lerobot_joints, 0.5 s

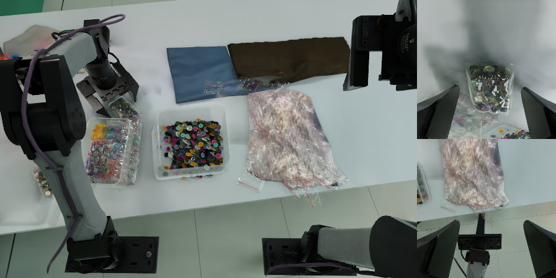R joints -12 85 111 -87 -4 -10, 270 -280 324, 48 -2 -87, -1 -100 2, 87. L joints 7 127 95 -53 -6 -34, 411 276 17, 9 11 -99, 65 -76 -2, 85. Camera -16 3 701, 42 1 -91, 1 -100 0
{"right_j1.pos": -11.8, "right_j2.pos": 84.6, "right_j3.pos": 110.6, "right_j4.pos": -87.5, "right_j5.pos": -4.4, "right_j6.pos": -10.3, "right_grip.pos": 100, "left_j1.pos": 6.6, "left_j2.pos": 126.7, "left_j3.pos": 95.0, "left_j4.pos": -52.6, "left_j5.pos": -5.6, "left_j6.pos": -33.5, "left_grip.pos": 98}

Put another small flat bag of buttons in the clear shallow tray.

{"right_j1.pos": -11.8, "right_j2.pos": 84.6, "right_j3.pos": 110.6, "right_j4.pos": -87.5, "right_j5.pos": -4.4, "right_j6.pos": -10.3, "right_grip.pos": 100, "left_j1.pos": 6.8, "left_j2.pos": 126.9, "left_j3.pos": 93.5, "left_j4.pos": -50.0, "left_j5.pos": -4.9, "left_j6.pos": -32.4, "left_grip.pos": 99}
